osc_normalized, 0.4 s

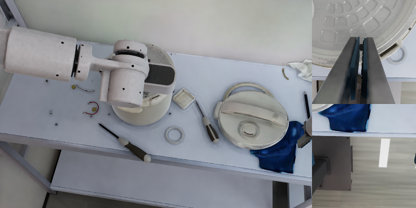R 417 -412 211, 3 2 -100, 3 -100 -2, 94. L 501 43 213, 30 1 -95, 0 -100 -1, 3. Camera 65 -57 983, 46 7 -88, 16 -99 0

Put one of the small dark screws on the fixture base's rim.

[0.000, 0.000, 0.000, 0.000, 0.000, 0.000, -1.00, -0.007, 0.002, -0.027, 0.000, 0.000, 0.000, 1.00]
